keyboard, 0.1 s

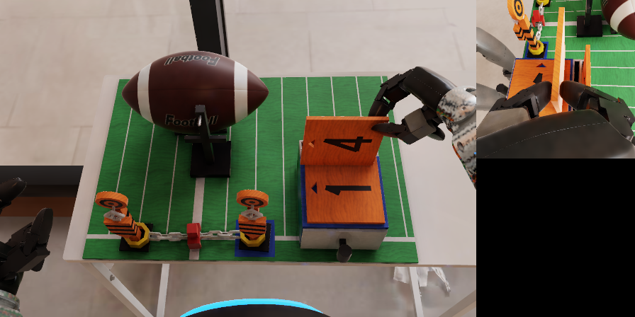R 167 566 388, -71 70 -12, -5 12 99, 6, tips -11 80 125, -11 94 123, -48 44 59. L -286 513 259, 63 -32 71, -72 10 69, 52, tips 13 56 125, 13 117 133, 47 44 55. Camera 757, -5 85 52, 100 5 0

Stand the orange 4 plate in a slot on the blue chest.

R> f1 w2 x6 L> z6
